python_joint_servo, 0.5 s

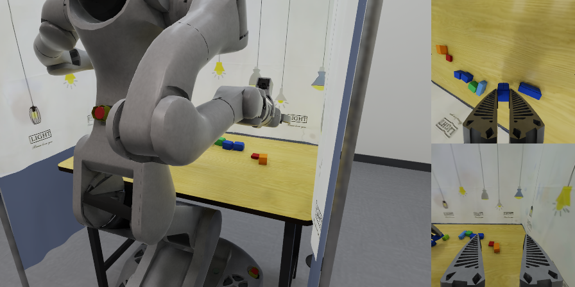R joints -142 3 9 -166 6 -25 7, 359 -249 229, 93 3 -37, 3 -100 -1, 119. L joints 28 60 50 -100 33 -39 -63, 520 174 77, 23 -30 -93, -25 90 -35, 32. Camera -604 -440 529, 86 35 -38, 37 -93 0
right.servo_j([-2.484, 0.056, 0.154, -2.894, 0.100, -0.434, 0.128])
right.gripper.move(0.119)
left.servo_j([0.493, 1.043, 0.879, -1.748, 0.571, -0.678, -1.094])
left.gripper.move(0.032)

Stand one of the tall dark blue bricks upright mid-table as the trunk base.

left.servo_j([0.649, 1.060, 0.803, -1.705, 0.189, -0.412, -0.989])
left.gripper.move(0.000)
